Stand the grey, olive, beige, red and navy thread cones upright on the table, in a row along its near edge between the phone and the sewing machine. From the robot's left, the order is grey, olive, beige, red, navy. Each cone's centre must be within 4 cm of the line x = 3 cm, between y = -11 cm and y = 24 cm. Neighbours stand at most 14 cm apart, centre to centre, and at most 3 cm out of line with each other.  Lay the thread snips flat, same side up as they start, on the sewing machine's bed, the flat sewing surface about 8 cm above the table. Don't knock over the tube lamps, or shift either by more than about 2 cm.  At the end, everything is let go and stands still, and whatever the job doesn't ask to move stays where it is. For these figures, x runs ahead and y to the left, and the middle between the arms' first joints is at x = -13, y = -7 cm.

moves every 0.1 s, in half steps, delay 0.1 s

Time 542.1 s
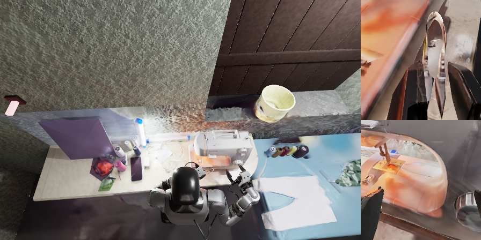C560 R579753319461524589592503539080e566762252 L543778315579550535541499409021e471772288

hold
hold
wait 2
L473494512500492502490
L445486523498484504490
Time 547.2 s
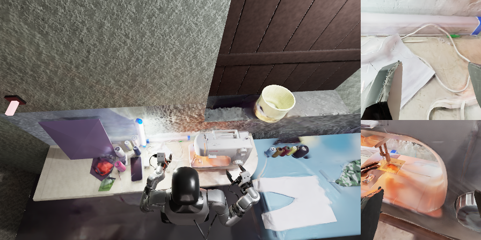C560 R579753319461524589592503539080e566762252 L472779350511543590598480498057e453769268

L292468506527462520500e467472454
L311454493528470526500e472472460
L341450483522478529500e476474467
L379454481518484527500e481478475
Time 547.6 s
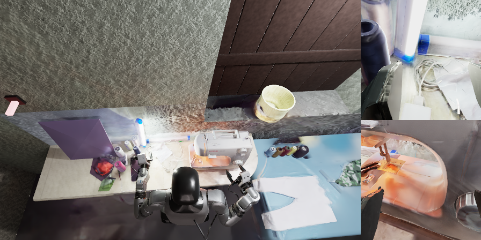C560 R579753319461524589592503539080e566762252 L440775349489531595599491514057e448765260

L419464487511490519500e487484485
L455476493507494512500e492492494
L476486497502496508500
L484490497502498506500
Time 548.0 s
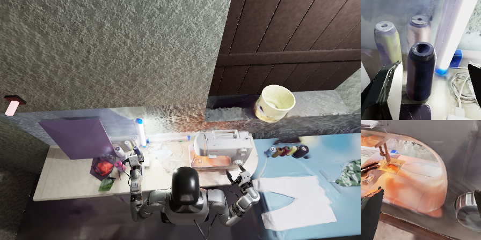C560 R579753319461524589592503539080e566762252 L432772347484526595598496517057e447763258

L486492497
L488492499
L488494499
L490496499
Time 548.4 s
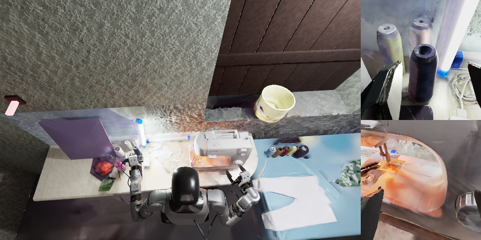C560 R579753319461524589592503539080e566762252 L431771347484525596598497517057e447763258

L494498498
L496498498
hold
hold
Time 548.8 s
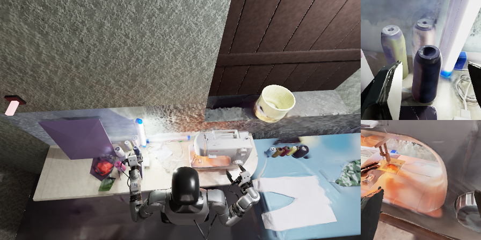C560 R579753319461524589592503539080e566762252 L430771347483524595598498518057e446763258

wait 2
L495518516
L490538533
L489554545
L489560545
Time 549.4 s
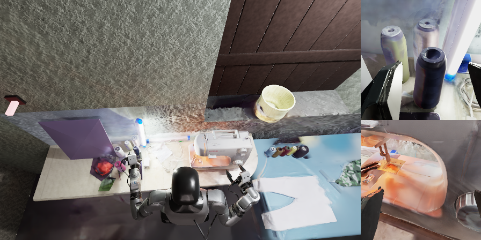C560 R579753319461524589592503539080e566762252 L428775352482523596598499518057e447764262

L492556541
L496550536
L501534524
L503520516
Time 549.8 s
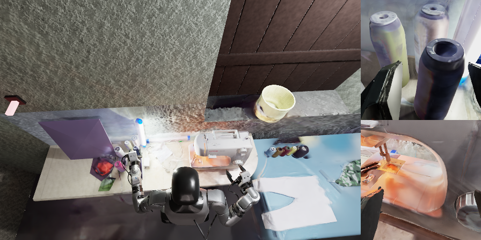C560 R579753319461524589592503539080e566762252 L426782358482524595598499519057e448766268

L506510508498502498460
L508504506500502498460
L508500504500502498460
L508500504500502498463
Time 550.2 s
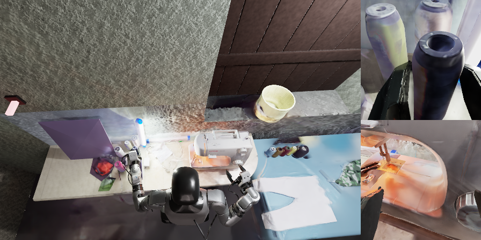C560 R579753319461524589592503539080e566762252 L426784359482525595598499519038e448766270

L508500504500502498463
L508500506500502498463
L510478499
L512456491
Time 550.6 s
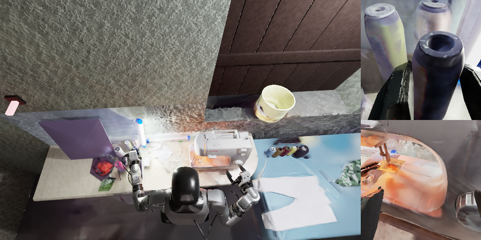C560 R579753319461524589592503539080e566762252 L427784359483526595598499518038e447766269

L515430483
L515412479
L511438487
L506466496
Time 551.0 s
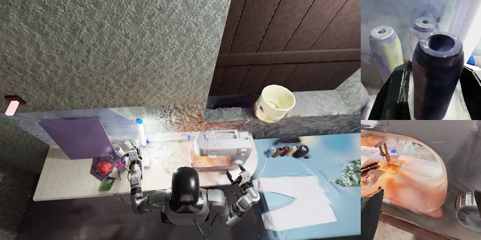C560 R579753319461524589592503539080e566762252 L429773356484526595598498517038e445764267

L498486500
L496490500
L496490500
L496490500
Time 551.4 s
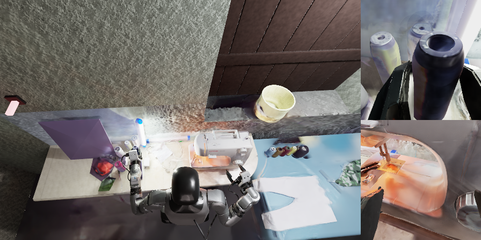C560 R579753319461524589592503539080e566762252 L430772355484527595598498517038e445764266

L496492500
L498494500
hold
hold
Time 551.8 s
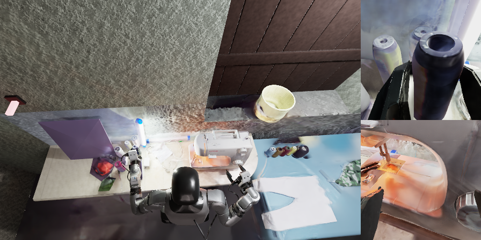C560 R579753319461524589592503539080e566762252 L429772355483526595598498518038e445763265

hold
L515500479500512502490
L530500458500522502490
L549496447502532500490
L559490448506538498490
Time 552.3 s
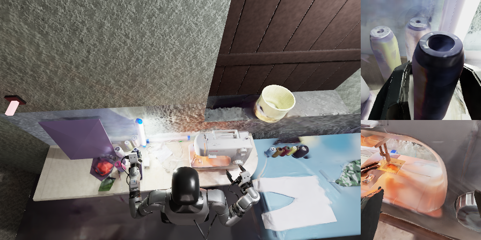C560 R579753319461524589592503539080e566762252 L433773349493527596600499508038e445762259

L552490461506532498490
L554492465504530498490
L562496460502532500490
L556500465502528500490
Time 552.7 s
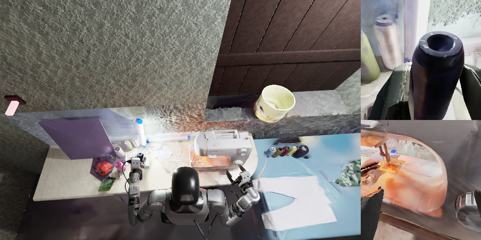C560 R579753319461524589592503539080e566762252 L443772341513525596599498487038e445758251

L560500466502530500490
L568504464500534498490
L562506466500530498490
L564506466500530498490
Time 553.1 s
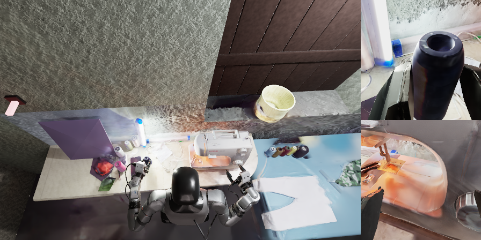C560 R579753319461524589592503539080e566762252 L454771335531524592595499468038e446755246

L570506462500532498490
L564508464498530500490
L564508464500530500490
L570508462498532498490
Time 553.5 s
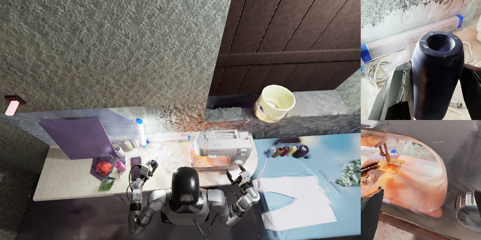C560 R579753319461524589592503539080e566762252 L463771330545523586589499453038e447754244

L564508464498530498490
L566508462498532498490
L572508458498534498490
L564508460498530498490
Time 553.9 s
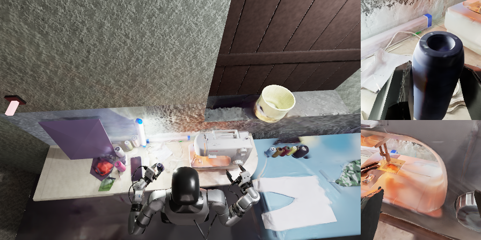C560 R579753319461524589592503539080e566762252 L476772324563523574576500435038e447753243

L568508460498530498490
L572510458496534498490
L566508460496530498490
L568508458496532498490
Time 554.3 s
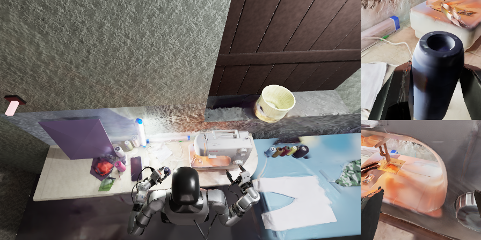C560 R579753319461524589592503539080e566762252 L487772317575524561563500422038e446752243

L574506456498534498490
L566506460496530498490
L566518458496530496490
L570530456494532496490
